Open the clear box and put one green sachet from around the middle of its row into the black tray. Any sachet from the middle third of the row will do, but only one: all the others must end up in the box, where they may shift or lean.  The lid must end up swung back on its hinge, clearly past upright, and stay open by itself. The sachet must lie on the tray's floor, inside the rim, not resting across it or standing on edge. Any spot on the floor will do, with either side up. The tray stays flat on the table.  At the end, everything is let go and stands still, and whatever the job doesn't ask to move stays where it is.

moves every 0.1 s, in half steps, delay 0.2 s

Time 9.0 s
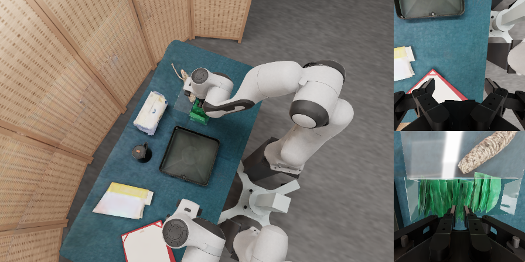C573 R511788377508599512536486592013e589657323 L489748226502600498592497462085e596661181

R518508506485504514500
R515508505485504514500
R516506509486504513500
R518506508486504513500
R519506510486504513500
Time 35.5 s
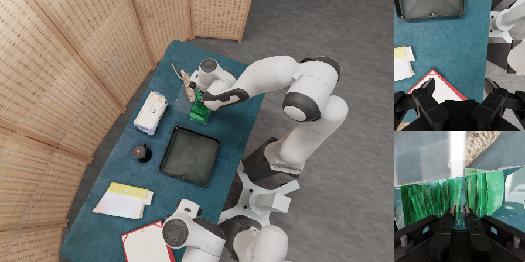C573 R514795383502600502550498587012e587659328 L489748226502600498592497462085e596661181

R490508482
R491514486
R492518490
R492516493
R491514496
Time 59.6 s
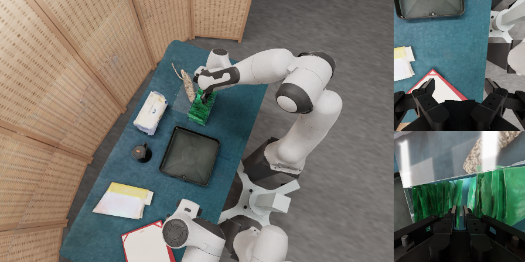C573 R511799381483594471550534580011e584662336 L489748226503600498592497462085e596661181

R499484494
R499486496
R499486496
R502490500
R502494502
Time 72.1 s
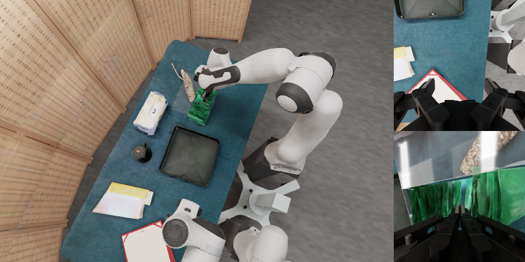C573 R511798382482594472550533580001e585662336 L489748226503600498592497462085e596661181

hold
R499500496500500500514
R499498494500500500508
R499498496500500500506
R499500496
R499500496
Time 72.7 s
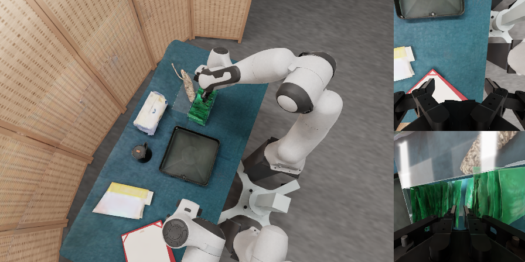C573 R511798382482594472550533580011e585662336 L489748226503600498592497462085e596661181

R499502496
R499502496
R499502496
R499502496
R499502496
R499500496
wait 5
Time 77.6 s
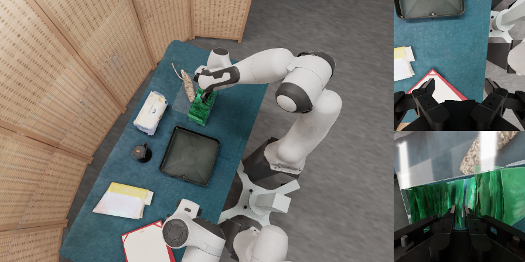C573 R511799382482594472550533580017e584662336 L489748226503600498592497462085e596661181

R507506496
R509506496
R507506496
R507506496
R507506496
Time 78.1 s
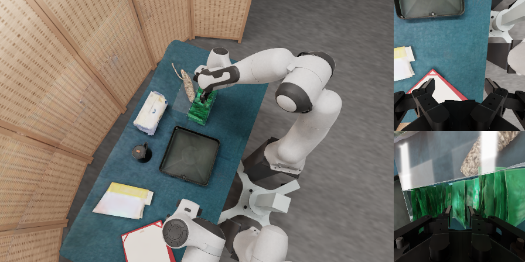C573 R510799382481594472550533580026e584662336 L489748226503600498592497462085e596661181

R507506496
R507506496
R507506496
R507506496
R507506496
R507506496
R507506496
R507506496
R509506496
R507506496
R507506496
R505494497
R503484495
R501478487500498498486
R498472482500498498486
R496472472500498498491
R494470464
R494470462
R498470464
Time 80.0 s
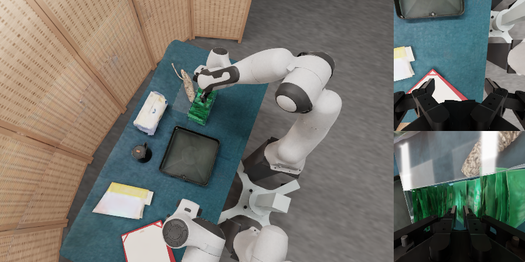C573 R510798382481594472550534580013e584662336 L489748226503600498592497462085e596661181

R501472465
R503474465
R504474462
R507476464
R507476466
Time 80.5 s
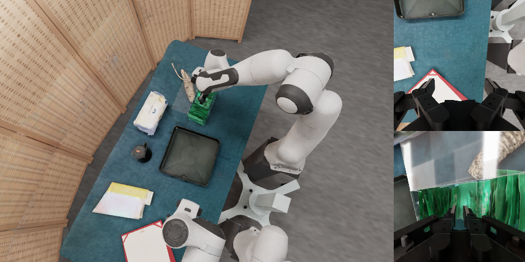C573 R507798379482594472548534581013e584662335 L489748226503600498592497462085e596661181

R508478470
R508478472
R509478476
R509478476
R509478476
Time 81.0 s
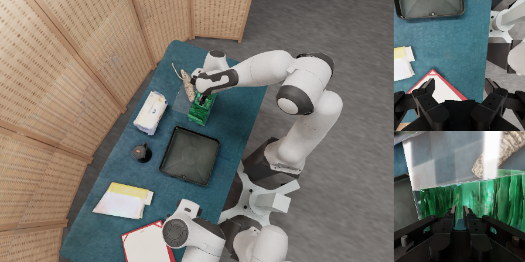C573 R507797377482594472548534581013e584662334 L489748226503600498592497462085e596661181

R509478476
R510480479
R507484486
R507490494
R504496499
hold
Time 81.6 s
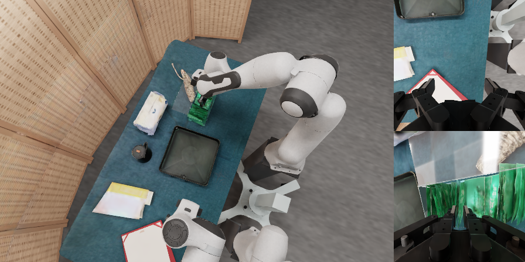C573 R508795374482594472550533580013e586660332 L489748226503600498592497462085e596661181

R501504504
R499506504
R499506504
R499506504
R499506504
R499506504
R499504506
R497502507
R497500507
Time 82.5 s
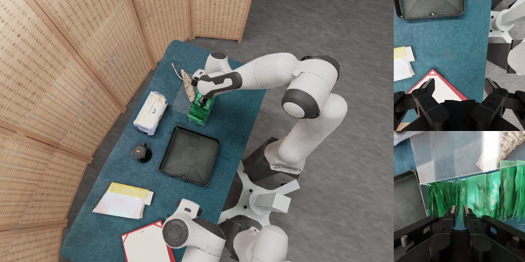C573 R508794374482594472550533580013e587660331 L489748226503600498592497462085e596661181

R495500505
R497500505
hold
hold
hold
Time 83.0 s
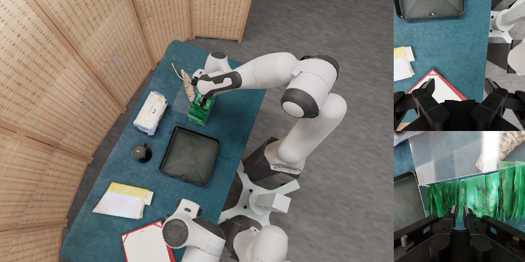C573 R508795374482594472550533580013e586660331 L489748226503600498592497462085e596661181

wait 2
R505504503
R507508505
R508510507
R505514505
R503516503
R500514502
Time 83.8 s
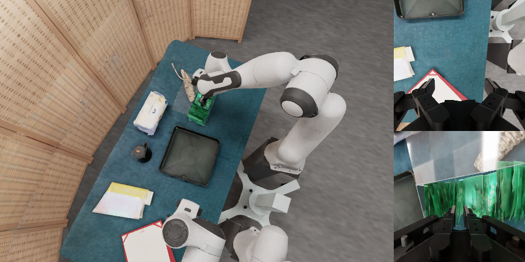C573 R509796375483594472550533580013e586660332 L489748226503600498592497462085e596661181

R498512502
R497508503
R497504503
R497504503
R497504503
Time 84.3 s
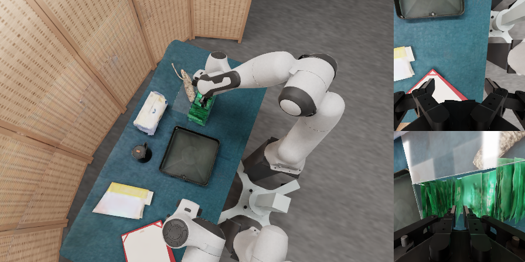C573 R509797375483594471550534580013e585661333 L489748226503600498592497462085e596661181

R497504503
R497504503
R496504501
R498504498
hold
R499502496
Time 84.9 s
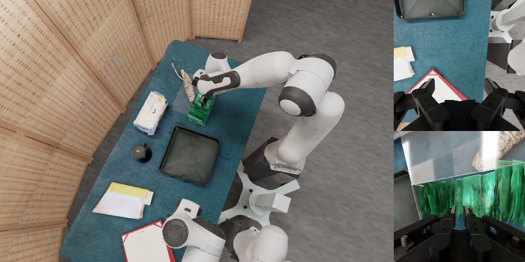C573 R509797376483594472550533580013e585661333 L489748226503600498592497462085e596661181

R499502496
R499502496
R502502500
R503504503
R506504509
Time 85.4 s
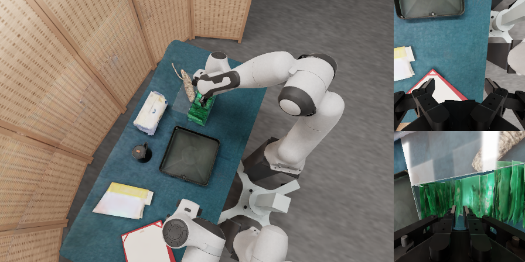C573 R509798376482594472550533580013e585661333 L489748226503600498592497462085e596661181

R507506513
R508508517
R511508520
R511510520
R508510519
R507508515
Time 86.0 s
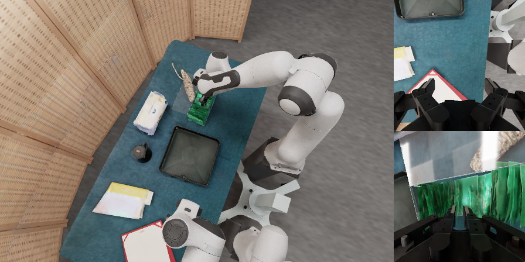C573 R509798377482594472550533580013e585661333 L489748226503600498592497462085e596661181

R504506511
R504504507
R501504506
R501504506
R501504506
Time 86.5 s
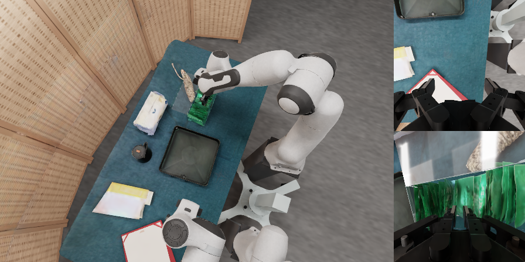C573 R510799378482594473550533580013e585661334 L489748226503600498592497462085e596661181

R501504506
R503502503
hold
hold
hold
hold
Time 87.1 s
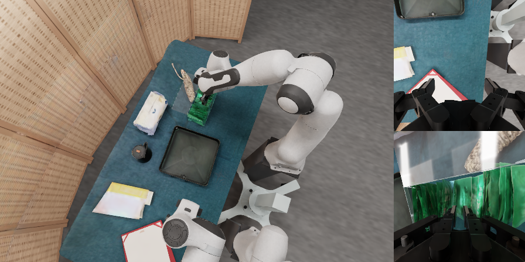C573 R510799379482594473550533580013e585662335 L489748226503600498592497462085e596661181

R502494500
R502490500
R502488502
R502486502
R502486502
R502486502
R502486502
R502486502
R504488501
R504490501
R504492499
R504492499
R503492497
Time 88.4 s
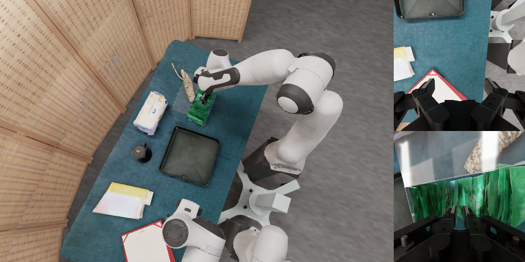C573 R510798380482594472550533580013e585662335 L489748226503600498592497462085e596661181

R502494498
R502496498
R503498497
R503500497
R503502497
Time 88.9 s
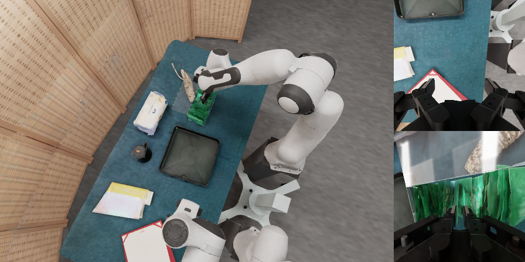C573 R510797380482594472549533580013e585661335 L489748226503600498592497462085e596661181

R503502497
R503502497
hold
hold
hold
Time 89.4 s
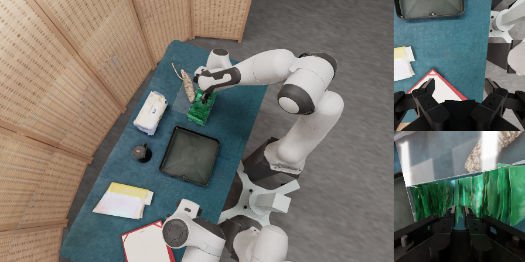C573 R511797380482594472550533580013e585661334 L489748226503600498592497462085e596661181

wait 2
R498502498
R495504495
R494510493
R492514493
R490516492
R488518492
R486520493
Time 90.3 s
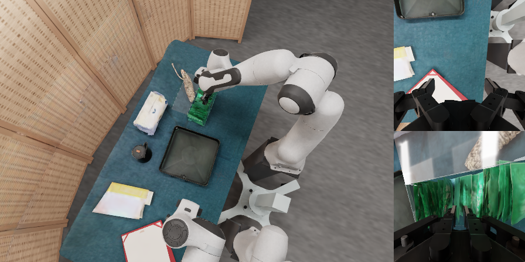C573 R511798379483594471550533580013e585661334 L489748226503600498592497462085e596661181

R484520493
R483520496
R483518498
R484518499
R484516499
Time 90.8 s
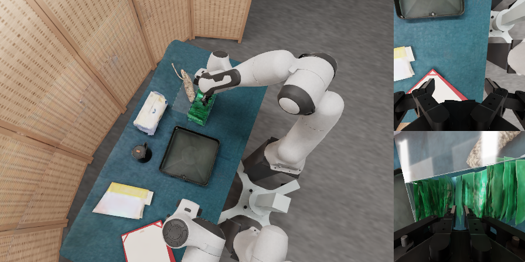C573 R511799378483594471550533580013e585661334 L489748226503600498592497462085e596661181

R484516501
R485514499
R487512499
R489508498
R491506498
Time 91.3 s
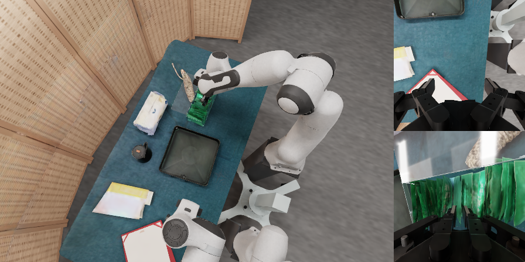C573 R511800378483595473550532581013e584662335 L489748226503600498592497462085e596661181

R494502499
R496500501
hold
hold
hold
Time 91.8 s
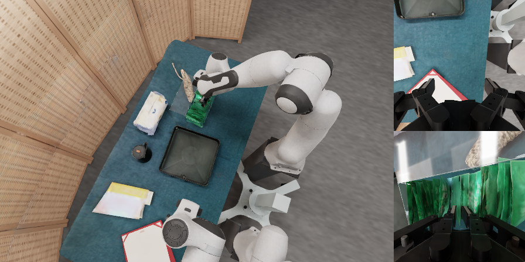C573 R510801377482594472550533580013e583662335 L489748226503600498592497462085e596661181

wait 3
R498496500
R498496498
R497496497
R499496494
R498496492
R500496490
R500494490
R500494490
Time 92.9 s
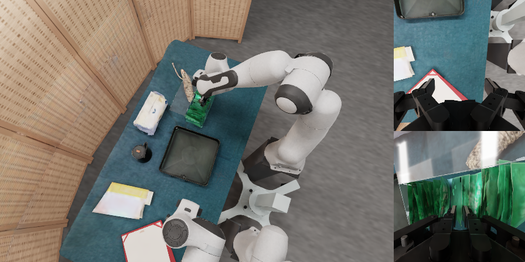C573 R509801377482594472550533580013e583662335 L489748226503600498592497462085e596661181

R500494492
R503494493
R503494493
R503494495
R503494495
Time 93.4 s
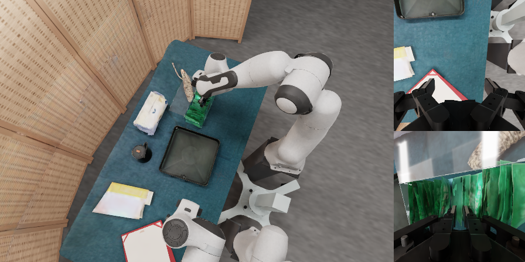C573 R508801376482594472549533580013e583662335 L489748226503600498592497462085e596661181

R503494495
R503494495
R503494495
R505494497
R505494497
R505496497
R505496497
R505496497
R505498497
R504498499
